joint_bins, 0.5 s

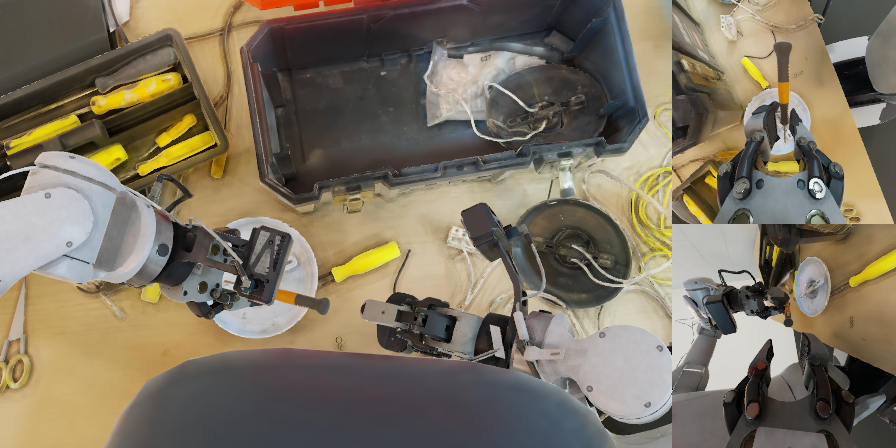R joints -103 -57 79 -128 3 22 58, 243 -31 189, 16 89 -42, -7 -42 -91, 37. L joints 35 -29 -10 -114 50 -42 -23, 260 96 129, -11 -65 -75, -99 17 0, 12. Camera 189 5 1027, 17 2 -99, 11 -99 0

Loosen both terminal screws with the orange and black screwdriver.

134 122 117 133 122 129 124 76 122 126 134 130 126 129 130 0
